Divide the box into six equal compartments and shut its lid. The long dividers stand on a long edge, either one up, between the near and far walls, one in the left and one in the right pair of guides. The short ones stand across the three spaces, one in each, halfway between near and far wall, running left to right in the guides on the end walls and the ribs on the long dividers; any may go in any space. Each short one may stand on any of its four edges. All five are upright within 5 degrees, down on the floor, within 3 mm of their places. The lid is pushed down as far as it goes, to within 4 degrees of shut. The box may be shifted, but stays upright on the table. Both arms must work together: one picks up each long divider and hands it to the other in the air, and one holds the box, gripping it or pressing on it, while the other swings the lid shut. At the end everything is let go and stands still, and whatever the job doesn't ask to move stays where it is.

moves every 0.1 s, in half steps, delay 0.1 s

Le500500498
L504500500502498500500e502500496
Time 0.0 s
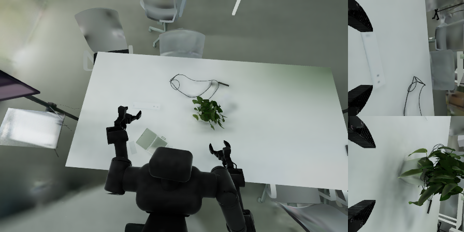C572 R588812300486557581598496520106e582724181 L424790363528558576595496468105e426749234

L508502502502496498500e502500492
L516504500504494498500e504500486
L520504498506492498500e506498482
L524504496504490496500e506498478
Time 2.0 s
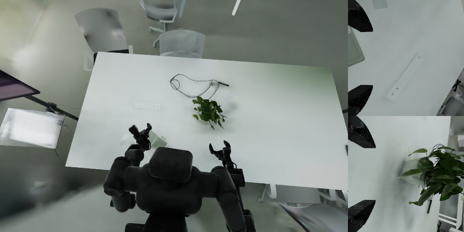C572 R588812300486557581598496520106e582724181 L438808325481575563580476554105e433742205

L528536387466474487500e509482468
L532530389466478489500e509482472
L534522395468482489500e509484474
L532518401470484491500e508484476
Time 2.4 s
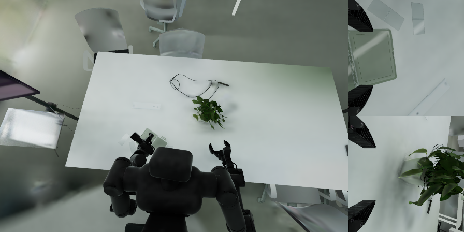C572 R588812300486557581598496520106e582724181 L443816302479590538567485573105e435738199

L528512409472486493500e506486480
L528508421476488492500e506488484
L523504440480492492500e506490486
L517502456486494494500e504494490
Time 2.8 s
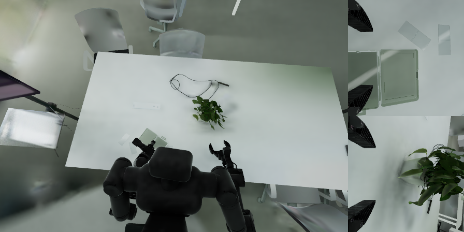C572 R588812300486557581598496520106e582724181 L449818284481597517559497581105e436736195

L510500476492496498500e502496494
L506500488e502498498
hold
hold
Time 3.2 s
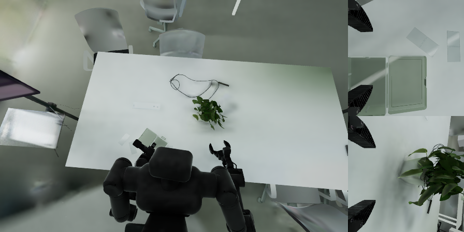C572 R588812300486557581598496520106e583724181 L450818280482598512557500582105e436735194

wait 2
R484496496492494496494 L502504498500500498473
R468490491484488490494 L500510496500500500473
R444478487474480485482 L498514494500500500460e462502507
R426476481466474483484 L498516492500500500462e450502511
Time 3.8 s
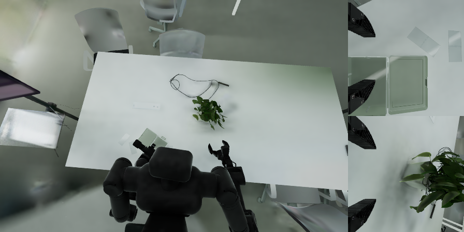C572 R585812298485565574596493525100e586721181 L451819279483598512557500582083e436735194

R414466484464470481474 L498518494500502502460
R410466482462468479481 L502518496500502500464
R408460488464466479474 L500524498500502500471e464506517
R410460492464466479482 L498532500500502500484e456508525
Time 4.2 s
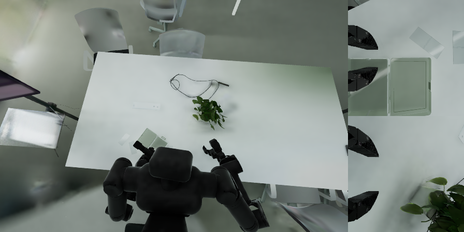C572 R569808292484587547588491547072e597720190 L451823278483598512557500582034e430735195

R408462494464466479474 L498536502500502502493
R412454498472462487482 L500536502
R446470513482480486489 L500522502e474506521
R460474497470482477484e539472729 L500516502e466506523
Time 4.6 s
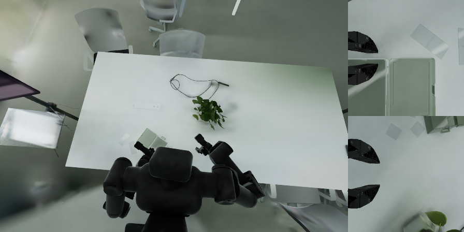C572 R552803289486596525576494565046e603730217 L450830278483598512557500582023e425737199

R444460485457474471487e513460776 L498520502
R450450489457474469486e501450770 L502514500500502500477
R472442495459476465491e491438756 L498504500500500500477
R506448504467482465495e492438706 L498500504502500500486e482500510
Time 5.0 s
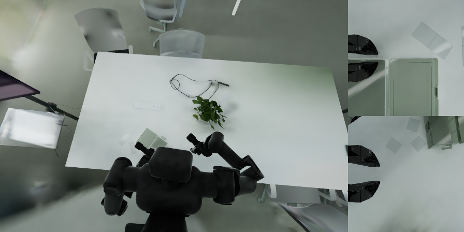C572 R539804285486598513569501573030e606729239 L451832278483598512557500582009e422737202

R530456513475488466500e493444654 Le482500510
R540470519485494472500e498450604 L498490500
R528486519496498484500e505462556 L498480500
R512498508 L498474500
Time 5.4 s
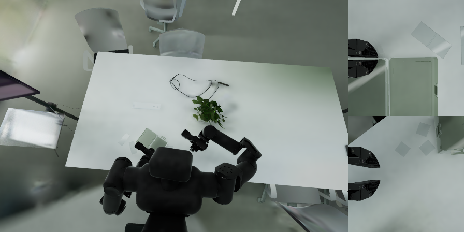C572 R540798285499600500564501577027e605722261 L451831278483598512557500582002e420737202

R504502502 L498472502
L498484502e480496506
Re506486510 L498494502e482500510
Re506488510
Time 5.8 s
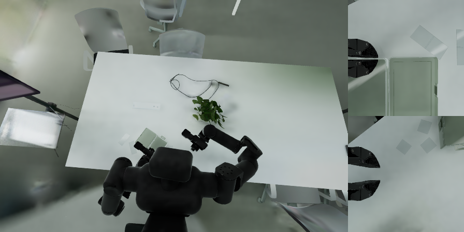C572 R541798286500600500564500577027e606720263 L450827278483598512557500582002e418736202

R504498502
hold
hold
hold
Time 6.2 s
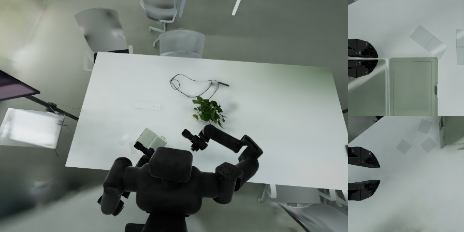C572 R542798286500600500564500577027e606719263 L450827278483598512557500582002e417736202

hold
hold
hold
hold
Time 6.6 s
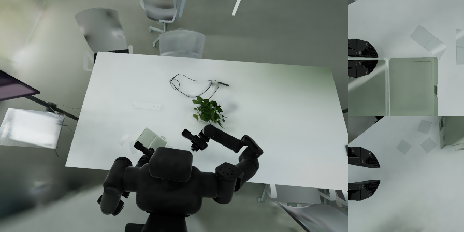C572 R542798286500600500564500577027e606719264 L450827278483598512557500582002e417737203

L510492514500508500499
L521484528500516500499
L537486551500528498499
L549494563500536500499
L551498575502540500499
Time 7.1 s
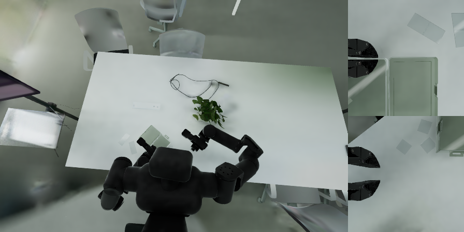C572 R542798286500600500564500577027e606719264 L456825284485598514569500573002e416740210

L557500575502542500499
L554500579502540502499
L558500579502542500499
L558500579502542500499
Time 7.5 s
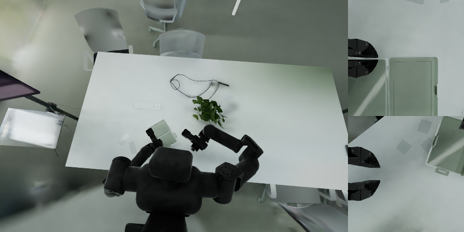C572 R542798286500600500564500577027e606719264 L467825299490598518587500549002e417746227

L560498579502542500499
L555498573500538500499
L551498569500534500499
L537500551502526500499
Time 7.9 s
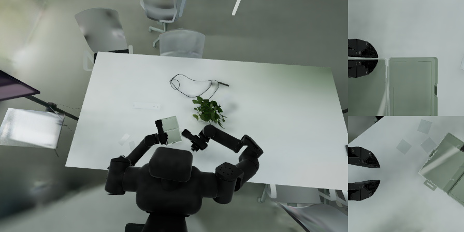C572 R542798286500600500564500577027e606719264 L479825313495598520598501522002e421748245

L527498533502518498499
L514500514500508500499
L506500504
L504500498
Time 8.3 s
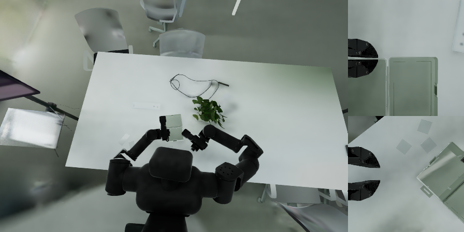C572 R542798286500600500564500577027e606719264 L483825319497598521599500511002e423748253

hold
hold
L502514498
L502524500
L500528498
